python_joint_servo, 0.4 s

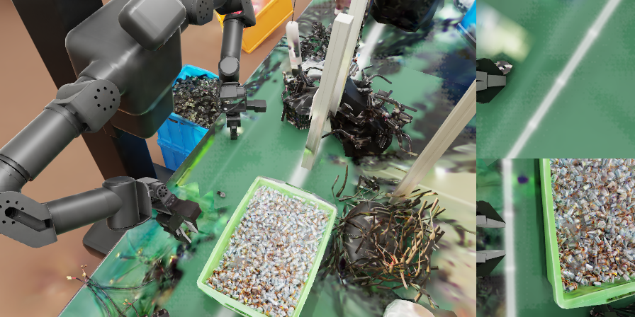R joints -30 -90 78 -145 -104 1 -55, 258 -269 133, 43 0 -90, -9 -99 -5, 29. L joints -13 75 -73 -132 122 -9 55, 169 226 16, 6 -10 -99, 48 -87 12, 0. Camera 592 -646 1133, -25 55 -79, 91 42 0
right.servo_j([-0.519, -1.575, 1.353, -2.534, -1.806, 0.025, -0.968])
right.gripper.move(0.029)
left.servo_j([-0.220, 1.314, -1.281, -2.312, 2.125, -0.162, 0.968])
left.gripper.move(0.000)

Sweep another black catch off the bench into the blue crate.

left.servo_j([-0.184, 1.484, -1.311, -2.318, 2.108, -0.112, 0.822])
